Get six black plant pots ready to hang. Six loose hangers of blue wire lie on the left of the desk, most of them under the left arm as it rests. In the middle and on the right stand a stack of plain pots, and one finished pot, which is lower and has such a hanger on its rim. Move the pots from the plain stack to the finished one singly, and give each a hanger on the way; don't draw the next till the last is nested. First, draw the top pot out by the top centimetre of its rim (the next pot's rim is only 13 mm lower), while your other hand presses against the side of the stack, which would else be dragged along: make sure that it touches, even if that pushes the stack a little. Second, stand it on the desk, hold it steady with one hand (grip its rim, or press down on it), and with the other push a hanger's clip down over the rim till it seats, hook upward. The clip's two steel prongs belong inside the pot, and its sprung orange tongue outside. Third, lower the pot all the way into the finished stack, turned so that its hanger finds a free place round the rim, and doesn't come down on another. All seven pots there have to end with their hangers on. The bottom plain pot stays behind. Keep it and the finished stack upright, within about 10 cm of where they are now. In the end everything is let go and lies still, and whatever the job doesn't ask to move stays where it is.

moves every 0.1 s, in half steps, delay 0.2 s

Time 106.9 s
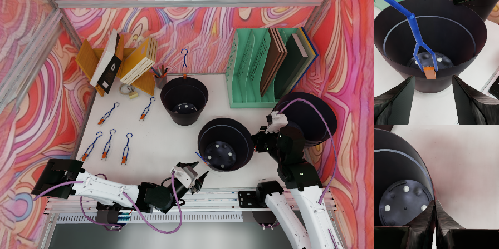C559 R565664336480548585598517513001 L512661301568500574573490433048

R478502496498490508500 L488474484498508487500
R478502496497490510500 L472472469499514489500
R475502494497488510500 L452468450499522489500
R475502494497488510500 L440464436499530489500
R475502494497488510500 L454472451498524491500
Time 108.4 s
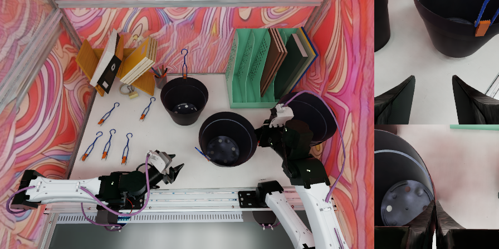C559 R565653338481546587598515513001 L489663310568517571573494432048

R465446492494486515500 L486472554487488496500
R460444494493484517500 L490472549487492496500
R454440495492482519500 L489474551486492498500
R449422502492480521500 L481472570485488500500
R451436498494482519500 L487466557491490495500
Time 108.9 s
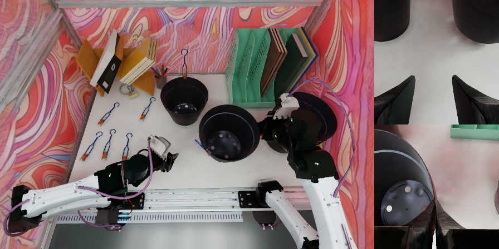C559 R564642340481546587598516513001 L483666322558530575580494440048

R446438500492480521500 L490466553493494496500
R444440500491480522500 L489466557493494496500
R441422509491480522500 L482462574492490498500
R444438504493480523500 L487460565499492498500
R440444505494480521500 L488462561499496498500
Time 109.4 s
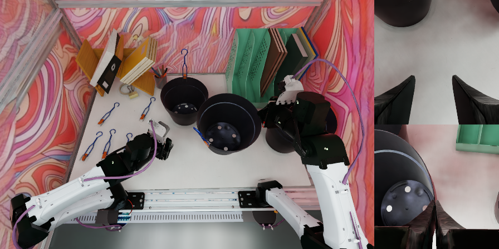C559 R561628346478545587597517516001 L476669336544545578588495453048

R438446506492480521500 L487464563500498500500
R433430514494480521500 L478462581498494501500
R444434506498482522500 L483460570
R444448513496484520500 L484464568502498499500
R438460519492484519500 L483464570502500499500
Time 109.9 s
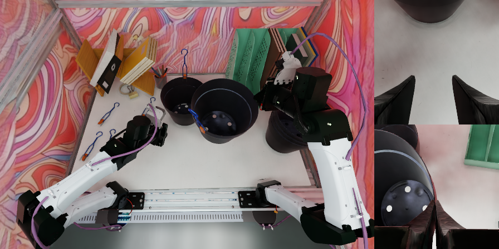C559 R556617356473544586596520521001 L469671348534556576592496462048

R428448533495484517500 L474466586500496500500
R436458525495486517500 L480462573
R441468524495488515500 L481466571504500499500
R440468526498490514500 L478468573504500499500
R432460540500490513500 L469468591504496501500
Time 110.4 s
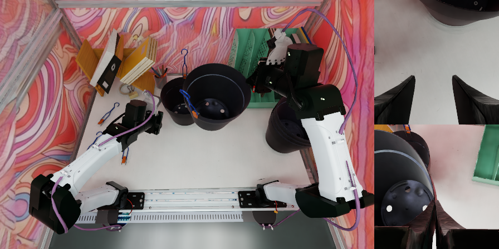C559 R549611365469544584595521524001 L463674358528564572594497466048

R439468530498490514500 L477468577506498500500
R440474532498492514500 L478472575504500501500
R438474532500492515500 L475472578504500501500
R429464541502492513500 L464474594504498501500
R436470527502490515500 L471474577506498500500
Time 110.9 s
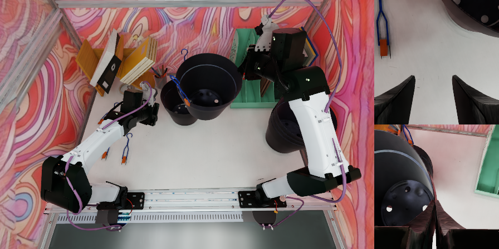C559 R542608377469542585595519525001 L456676370522570568596498471048

R440478528502492513500 L470482572504498499500
R443486525500492513500 L471484575504500499500
R433474534506492514500 L464484592504498501500
R441474522504490516500 L471482575508500500500
R441488524502490515500 L473490569506500500500
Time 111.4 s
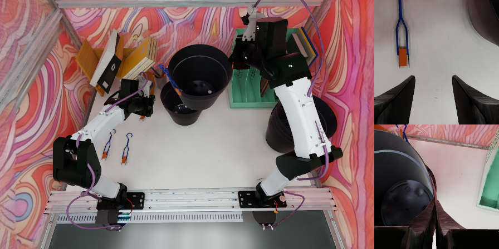C559 R534606388470540587595517525001 L448680383517575563597498476048

R441492522502490513500 L474494565506500500500
R441488522504490514500 L473494576508500500500
R441498516502488513500 L473504571508500500500
R448502507500488513500 L479504556509500498500
R454500499500490513500 L487498550511502499500
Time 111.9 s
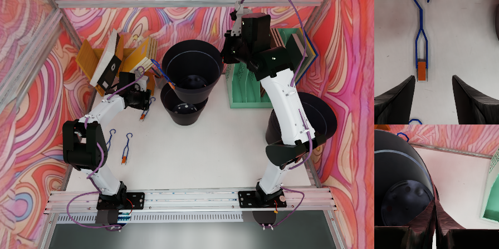C559 R528610396471540587596515525001 L442687392514579559598499478048

R457500498500488513500 L491488550515502498500
R460502494498488512500 L496476549518502497500
R461510492497488511500 L499474546520502497500
R464512489495488511500 L499472546522502496500
R464514489495488511500 L500476548522502496500
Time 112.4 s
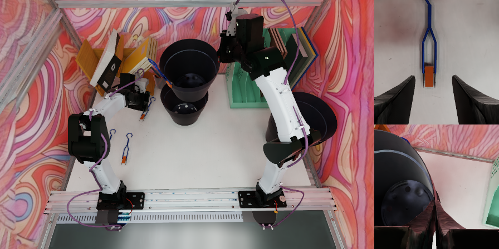C559 R526611399471538588596515525001 L439693393513582555598499479048

R463510485495488511500 L499482546522502496500
R463506485497488511500 L500490542520502497500
R463504483497488511500 L499494537518502497500
R466498481497488511500 L499492531516502496500
R466490480498488514500 L498490527515502498500
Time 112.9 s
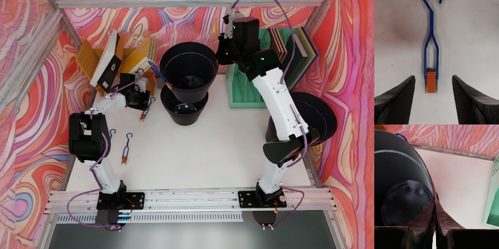C559 R526615400471541587596514525001 L439693396513580558598499479048

R467486478498488514500 L499486525515502498500
R467486478498488514500 L498484527515502498500
R469488478498488514500 L498484527513502498500
R469488478498488514500 L498484527513502498500
R469488478498488514500 L499484525513502498500
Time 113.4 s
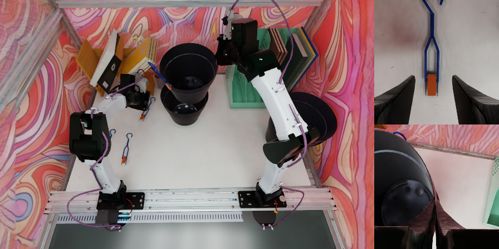C559 R525616400471541587596514525001 L439694396513580558598499479048

R469488478498488514500 L500482527513502498500
R469488478496488513500 L500482527515502498500
R471488477497488511500 L498482527515502498500
R473486477498490512500 L499482525515502498500
R473486477498490512500 L499482525513502498500
R473486477498490512500 L499482525513502498500
R475486478498490512500 L499482525513502498500
R475484478498490512500 L499482525513502498500
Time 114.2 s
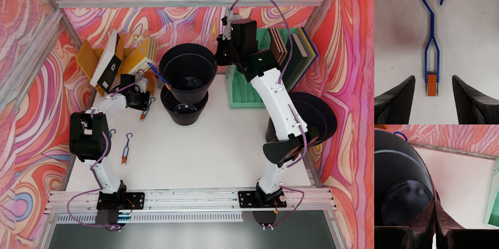C559 R525616400471541587596515525001 L439694396513580558598500478048

R479484479498490512500 L501482525513502498500
R483482480499492510500 L499482525513500498500
R484482483499492510500 L501486519511500497500
R486482483500494508500 L502488515509500498500
R486482483500494508500 L500490513507500498500
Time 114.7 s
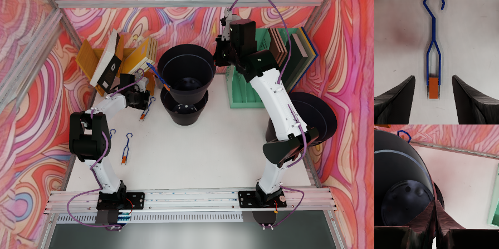C559 R524616400470541586595516526001 L439694397514578560598500478048

R486482483500494508500 L501492511507500498500
R486482483500494508500 L501490511507500498500
R486482483500494508500 L500492508
R488482484500494508500 L500492508
R492482485500494506500 L500492506
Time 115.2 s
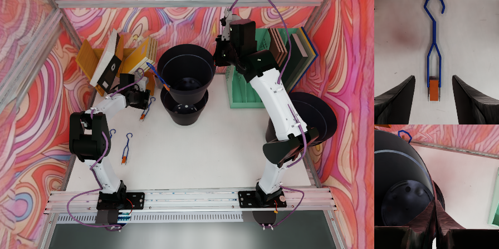C559 R523616399469541585595517527001 L439693398514578561598500478048

R497484489 L500492508
R501484490 L500492508
R501486490 L500492506
R503486490 L500492506
R503486490 L500492506
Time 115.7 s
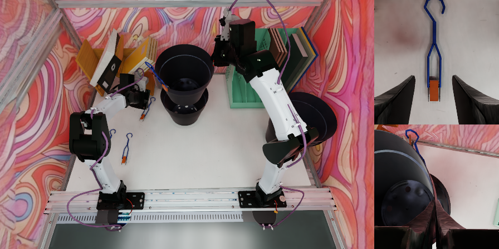C559 R521616399466541584594519529001 L439693398514578561598500478048

R503486490 L500492508
R502500492 L500492506504500499510
R501514496 L500492506504500499510
R499538498 L500492506504500499507
R497556503499500502500 L500492506
R495572511499500502500 L501504504
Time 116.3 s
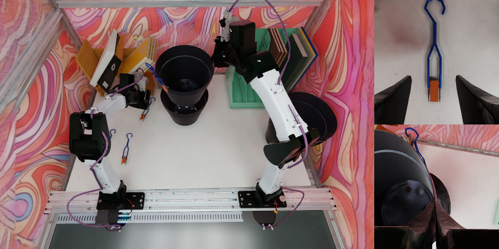C559 R522619398466542584594519528001 L439693398514577562598500478058

R491576516499500502500 L499514502
R492554514 L500516500
R494552515 L500520500502502499500
R494550513505498504500 L501522504
R495542511505498504500 L500518506
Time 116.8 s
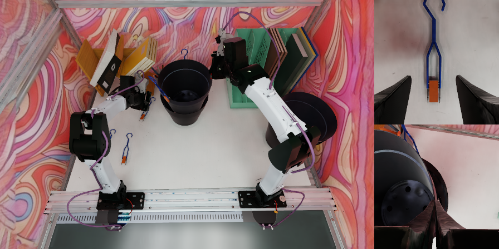C559 R521635399467547582594519527001 L439696397514578561598500478058

R497548511 L499526504
R496554513503500503500 L500530506
R496564513 L500532506
R498562512500500500500 L500532508
R499542510 L500524508
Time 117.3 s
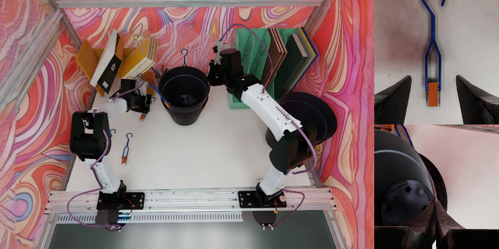C559 R520647401467548581594520527001 L439701397515578561597499477058

R499542510 L501516511
R500548508498500499500 L501512511506502500500
R502552507 L500510508
R502550507494500498500 L500512506
R500550506495500496500 L500510506
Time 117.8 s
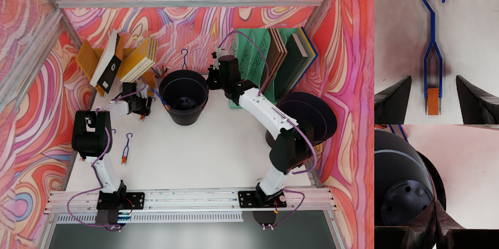C559 R520652402466546582594520527001 L439705397515577562597499477058

R501554504493498496500 L500510506
R501554504493498496500 L501508504
R503556505491500495500 L499512502
R501558504491498495500 L500514500498500499500
R501558502491498495500 L499516498
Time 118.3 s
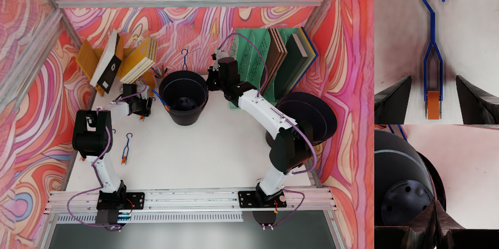C559 R520654402466545582594521527001 L439707397515577562597500477058

R503556503491498495500 L500512500
R502552501491498495500 L500512500
R502548501491498495500 L499512498
R502548501491498495500 L499512498
R502548501491498495500 L499512498
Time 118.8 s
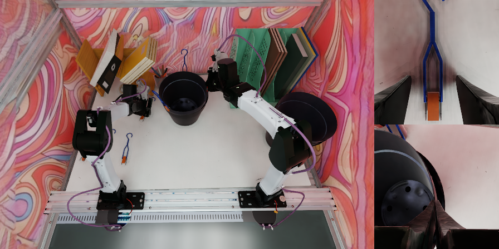C559 R519655402466546582594521527001 L439707397515577562597499477058

R502548501491498495500 L499512498
R502548501491498495500 L499512498
R502548501491498495500 L499512498
R501544498491498495500 L499512498
R502530499495498496500 L499512496
R502512499 L499510496
L498512493
R502498499 L498510493
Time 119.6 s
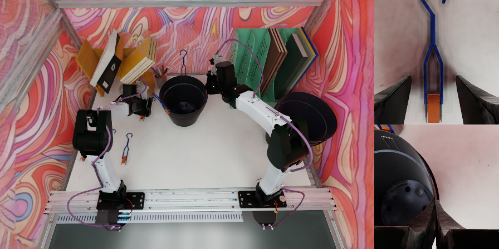C559 R519661402466549580594521527001 L439707397516576563597499476058

R504498499 L498512493
R504496499 L498512493
R504496499 L498512493
R504498499 L498510493
R504496499 L498510493
R504496499 L498510493
R504496499 L498510493
R504496499 L498512493
R504496499 L498510493
R504496499 L498510493
R504496499 L498510493
R504498499 L498510493
R504498499501500498524 L499506496498500501460
R502498499501500498524 L501502498500500500460
R504498499501502498520 L499500498498500501460
R504496499 L497500495498500501477
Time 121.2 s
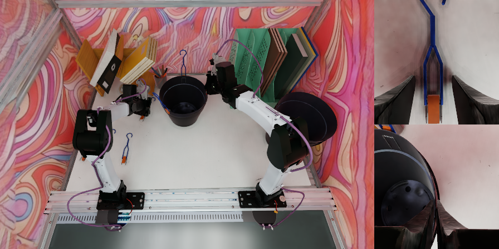C559 R519661402465549580594521528023 L440707398517576563597499476023

R504498499 L497500495498498501478
R504498499 L497500495498498501478
R504498499 L497500495
R504496499 L497500495
R504498499 L497500495
R504498499 L497500495
R504498499 L497500495
R502496499 L497500495
R502498499 L497500495
R502498499 L499500496
R502498499 L499500496
R502498499 L499500496
R502498499 L499500496
R502498499 L499500496
R502498499 L499500496
L499500496
L499500496
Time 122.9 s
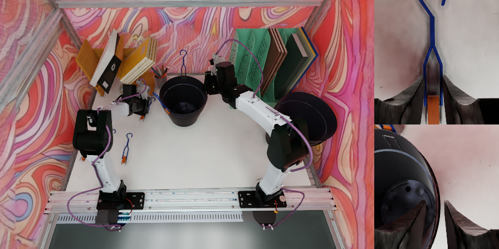C559 R519661402465549580594521528024 L440707398517576563597499476023

L499500496
L499500496
L499500496
L499500496
R501478496498498499512 L499480498
R502458494498498499512 L501460498500500500490
